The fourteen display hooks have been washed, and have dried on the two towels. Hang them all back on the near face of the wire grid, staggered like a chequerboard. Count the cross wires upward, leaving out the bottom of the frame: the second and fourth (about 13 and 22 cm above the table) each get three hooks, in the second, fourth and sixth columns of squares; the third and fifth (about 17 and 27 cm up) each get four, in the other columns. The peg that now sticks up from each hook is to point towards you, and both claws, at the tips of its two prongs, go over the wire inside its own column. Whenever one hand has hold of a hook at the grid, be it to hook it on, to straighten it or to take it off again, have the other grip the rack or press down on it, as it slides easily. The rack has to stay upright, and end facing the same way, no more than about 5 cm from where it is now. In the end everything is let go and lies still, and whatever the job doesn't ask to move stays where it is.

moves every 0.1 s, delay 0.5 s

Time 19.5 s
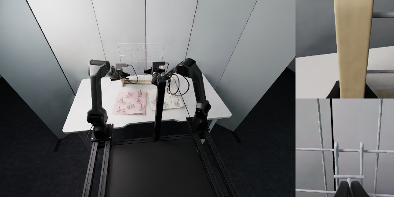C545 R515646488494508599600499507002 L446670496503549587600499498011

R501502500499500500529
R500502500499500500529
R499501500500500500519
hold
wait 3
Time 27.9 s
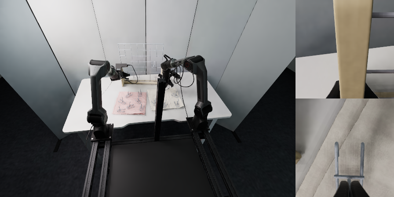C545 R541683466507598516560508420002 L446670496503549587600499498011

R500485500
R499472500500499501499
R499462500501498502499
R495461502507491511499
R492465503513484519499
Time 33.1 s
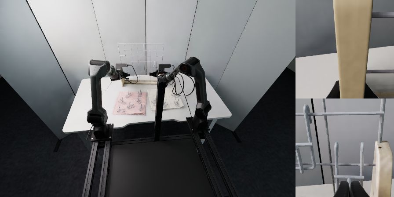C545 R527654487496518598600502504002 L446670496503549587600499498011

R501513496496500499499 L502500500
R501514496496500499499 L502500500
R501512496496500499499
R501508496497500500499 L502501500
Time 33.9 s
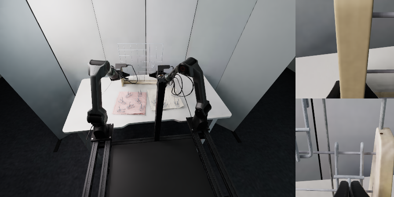C545 R526657488497519598600499504002 L445670496502549587600499498011

R501506496
R501506495
R501506495
R501506496
R501506496
R501506496
R501506495
R501506496
R501506496
R501506496
R501506495497500500529
R501506495497500500529
R501505496498500500520
R501504497
R500503497
R500503497
R500502498
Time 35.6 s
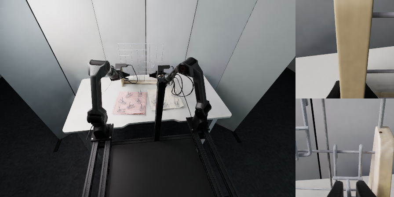C545 R527658488497520598600499503027 L445670496502549587600499498011

R500501490
R500500483
R500498470498499501500
R501493461
R510498460490492501500
R519505463480485500500
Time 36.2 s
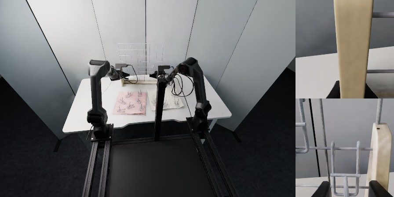C545 R527658487497520598600499503030 L445670496502549587600499498011

R527515470472479498500
R528522474468476495500
R529525475467475492500
R529526474467475489500
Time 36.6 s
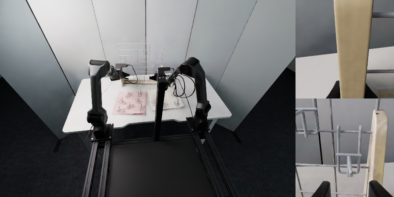C545 R527657476494524597600498507030 L445670496502549587600499498011

R529526473467475486500
R529523474468475484500
R527518476470476482500
R527516477471477480500
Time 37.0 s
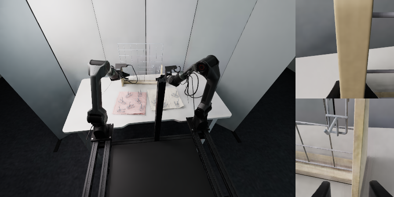C545 R537661469475553581596502528030 L445670496502549587600499498011

R527517478470478478500
R528518478469479477500
R525516480472482479500
R523513482474484481500
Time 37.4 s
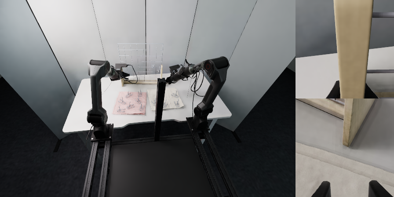C545 R546668462468581549586503552030 L445670496502549587600499498011

R519511484478487483500
R516508486481489485500
R512506488486492489500
R509504490488493491500
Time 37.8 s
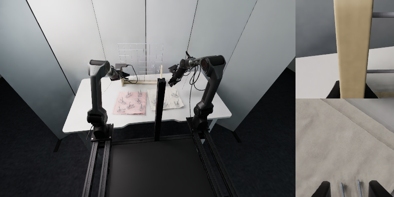C545 R554673458482597515571503571030 L445670496502549587600499498011

R505502492492496494500
R502500494495498497500
R501500495497499499500
R500500495
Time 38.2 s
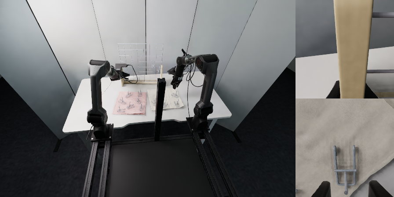C545 R560676455497600494562506578030 L445670496502549587600499498011

R500500495
R500500495
R500500495
R500500495
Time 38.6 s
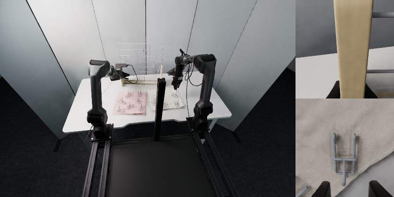C545 R561677454501599490560508580030 L445670496502549587600499498011

R500500496
R500500497
hold
hold
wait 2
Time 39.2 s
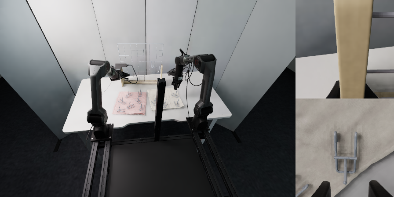C545 R561677454501599488560509580030 L445670496502549587600499498011

R500509498
R500518497
R501526495
R501529495502500500500
R500521498
R500516500
R500514501
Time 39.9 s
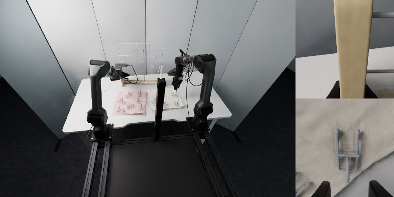C545 R561678452502599486560510580030 L445670496502549587600499498011

R500510500
R501505500
R501502500501501500470
R501502501501501500470
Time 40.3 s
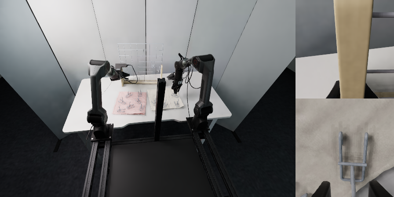C545 R561685451502599487559509580030 L445670496502549587600499498011

R501502500501501500484
hold
R501502501
hold
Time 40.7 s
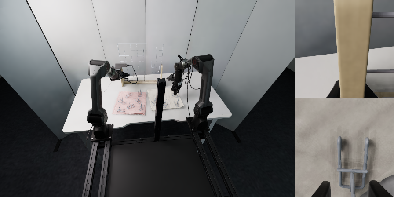C545 R561687451502599487559509580016 L445670496502549587600499498011

R501490501
R501479501
R500481502
R500485502
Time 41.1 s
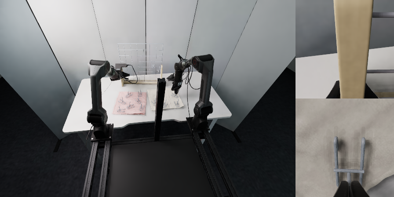C545 R561687451502599487559509580002 L445670496502549587600499498011

R500493502
R500495502
R500495502
R500496502
R500496502
R500496502
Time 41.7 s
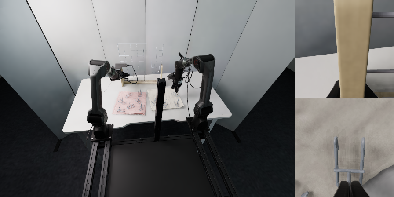C545 R561684451502599487559509580002 L445670496502549587600499498011

R500496502
R500496502
R500496502
R500497501
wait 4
R500493504502500500499
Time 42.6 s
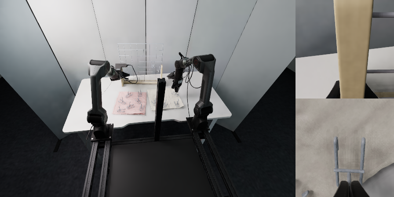C545 R561683451502599488559509580002 L445670496502549587600499498011

R499486507503500501499
R497475512506500502499
R495466516508500503499
R487463519513504510499
R479464520519508516499
R471476517522514523499
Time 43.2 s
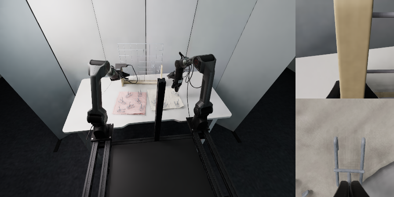C545 R561681452501599490560508580002 L445670496502549587600499498011

R467488515523518527499
R465496513523522528499
R464498514524524527499
R461496516525525526499
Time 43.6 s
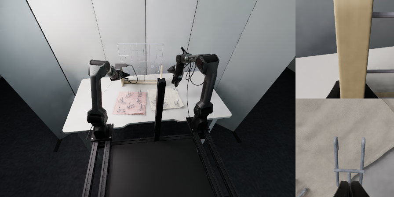C545 R558669457494600502561502579002 L445670496502549587600499498011

R457495517526526525499
R456494519528527521499
R456493520529529517499
R458494521530530510499
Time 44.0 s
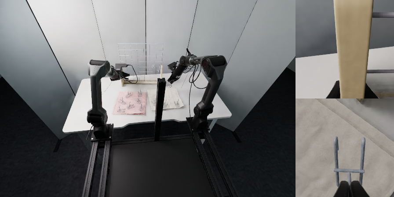C545 R547666460470590531576503565002 L445670496502549587600499498011

R462496520530532505499
R473498526527530501499
R481495534524528499499
R493496538516519499499
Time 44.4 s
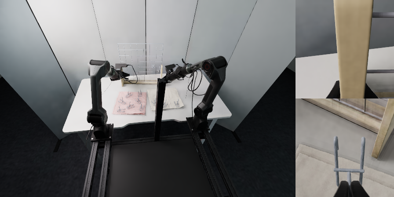C545 R530665464462567564589508545002 L445670496502549587600499498011

R502498538510512498499
R506500531505506497499
R508500526503503497499
R506500516502502497499
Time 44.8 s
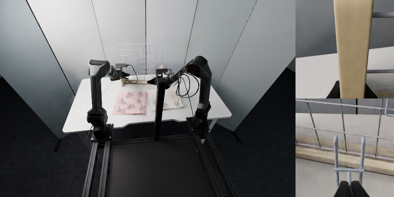C545 R515665471482543588598504518002 L445670496502549587600499498011

R504501509502501497499
R503503504501500497499
R503503503
R503503503
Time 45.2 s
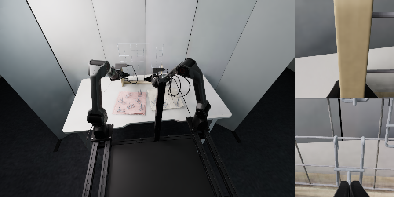C545 R515664481491537593600503509002 L445670496502549587600499498011

R504504503
R504503503
R504503503
R504504503
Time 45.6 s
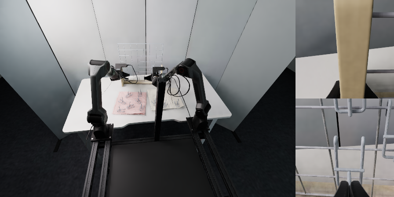C545 R515664482491536593600503508002 L445670496502549587600499498011

R504504503
R504503503
R504504503
R504504503
R503507508
R503511513500502497499
R502511515500503498499
R503508513500502498499
R504507510
R505506508
R504506508500502498499
R503507508501502498499
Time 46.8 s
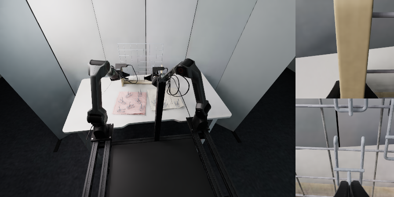C545 R514666485492536593600502508002 L445670496502549587600499498011

R504510506500502497499
R505513504499502496499
R506511503499502496499
R506512502499501496499
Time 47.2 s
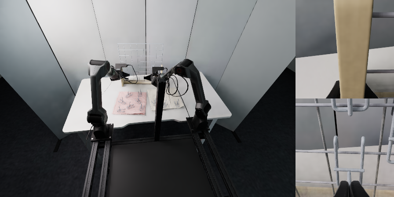C545 R515667487493536593600502507002 L445670496502549587600499498011

R506514501499501496499
R506514500499501496499
R506508500499501497499
R505503499
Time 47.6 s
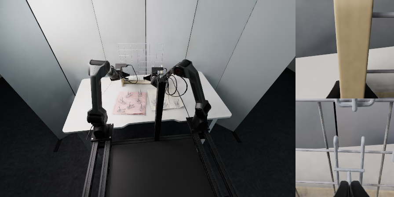C545 R514668488493537593600501507002 L445670496502549587600499498011

R505504499
R505504499
R505504499
R506504499
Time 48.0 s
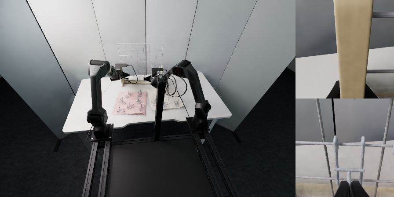C545 R514670488494537593600500506002 L445670496502549587600499498011

R506504499
R505504500
R505504499
R505504499
R505504499
R505504499
R505504499
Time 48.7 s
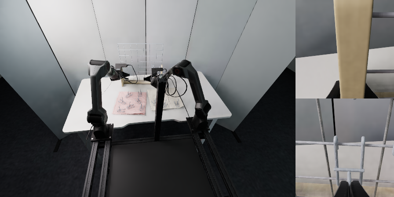C545 R514670488494538592600499507002 L445670496502549587600499498011

R504504499
R504503499
R504503499
R504503499
R504503499
R503503499
R504503499
R503503499
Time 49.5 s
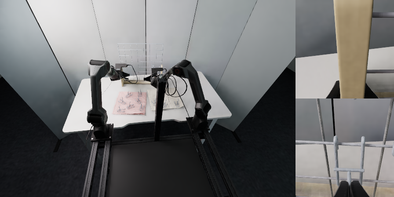C545 R514670488494538592600499507002 L445670496502549587600499498011

R503503499
R503503499
R503503499
R503503499500501500529
R503502500500501500529
R502501500501501501520
R498496503
R497495503
R496495503
R496495503
R496494496
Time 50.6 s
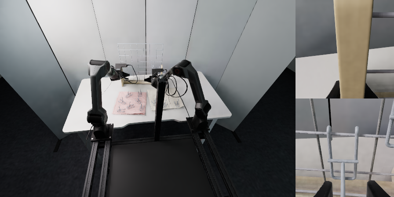C545 R516672487496539592600497506030 L445670496502549587600499498011

R496493489
R497491475
R495487464
R496486459496491499500
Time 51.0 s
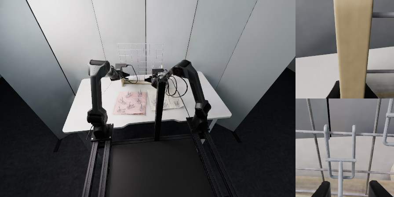C545 R516672487496539592600498505030 L445670496502549587600499498011

R498488459490482497500
R500492467485473494500
R499496475483467492500
R498499479483463490500
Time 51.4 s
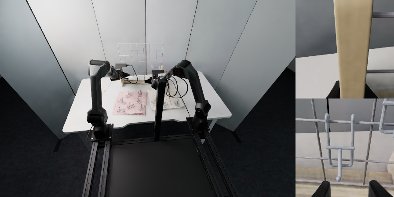C545 R516672480496539592600497505030 L445670496502549587600499498011

R499500479484461488500
R499500478485461486500
R501500477487461483500
R502499479489462481500
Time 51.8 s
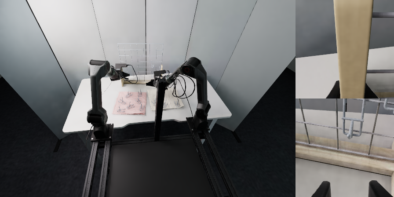C545 R518669468478553582596495528030 L445670496502549587600499498011

R502496481491462481500
R503495483492462480500
R505496484493462479500
R506497485493463477500
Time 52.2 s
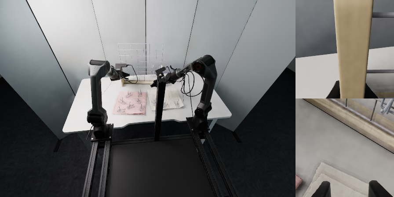C545 R519671461458571556575493565030 L445670496502549587600499498011

R508500485493465476500
R509502485492466475500
R509502485493466474500
R509504485492469475500
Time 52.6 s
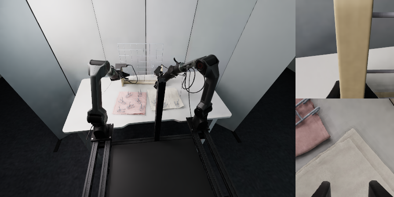C545 R519670455456585530541489591030 L445670496502549587600499498011

R510505484492472476500
R513509484492479479500
R516512484491484482500
R515512486492491487500
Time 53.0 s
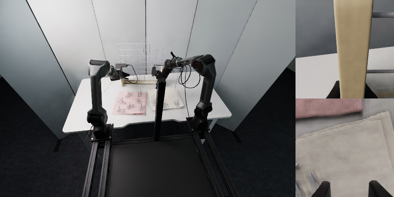C545 R521671450472596508501492600030 L445670496502549587600499498011

R512510489494495491500
R507505494497497495500
R505502497498498497500
R504501498498498497500
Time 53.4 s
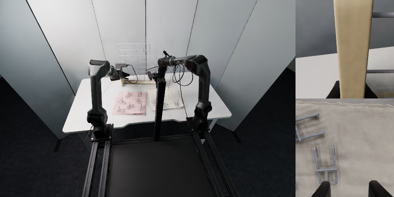C545 R524674445494600494475504597030 L445670496502549587600499498011

R504500498499498498500
R503500499
R503500499
R502499500
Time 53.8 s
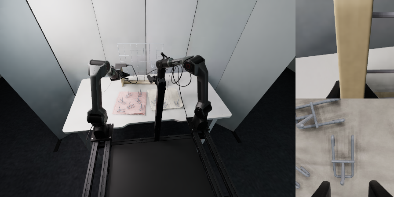C545 R526677443500599490473510596030 L445670496502549587600499498011

R502499500
R502499500
R502499500
R502499500
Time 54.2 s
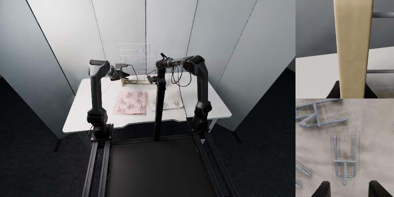C545 R526677442501599489472511595030 L445670496502549587600499498011

R502499500
R502499500
R502499500
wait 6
R500508500
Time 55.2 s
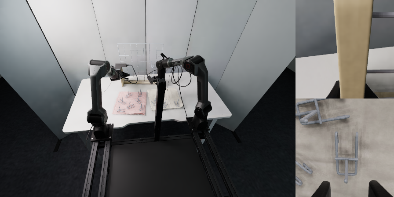C545 R527677442502599489471511595030 L445670496502549587600499498011

R501517498
R502525497501500499500
R502529497
R501521498
R500516499
R500514500
R500510500
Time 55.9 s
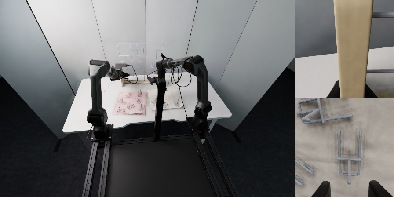C545 R528680441503599488471512595030 L445670496502549587600499498011

R500506500
R500503500501501501470
R500503500501501501470
R501503499501501500484
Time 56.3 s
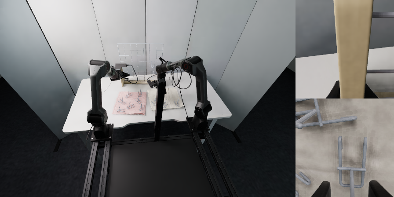C545 R528686441504599489470512595030 L445670496502549587600499498011

R500502500
R500502500
R501502500
R500491500
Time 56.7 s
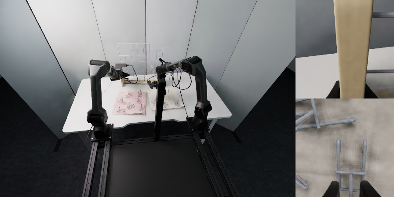C545 R528687441504599489470512595002 L445670496502549587600499498011

R500480500
R500481500
R500485501
R500493501
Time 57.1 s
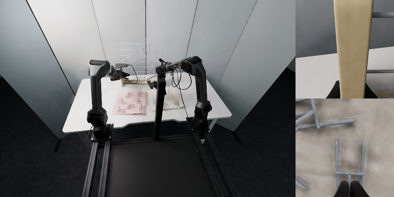C545 R528687441504599489470512595002 L445670496502549587600499498011

R500496501
R499496501
R499496501
R499496501
R500496501
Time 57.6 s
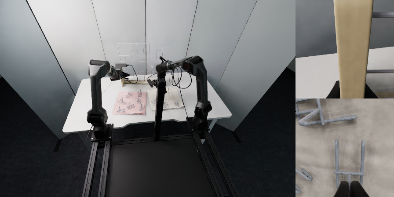C545 R528683440504599489470512595002 L445670496502549587600499498011

R499496501
R499497501
R500498501
R500497501
R500497501
R500497501
R500497501
R500498501
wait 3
R498492503501501501499
R497484504502501502499
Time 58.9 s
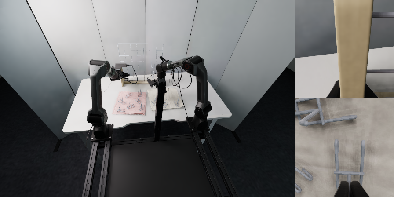C545 R528682441503599490470511595002 L445670496502549587600499498011

R493473509508506500499
R491466513513510499499
R488465518520518497499
R487467521525524497499
R486470523528529499499
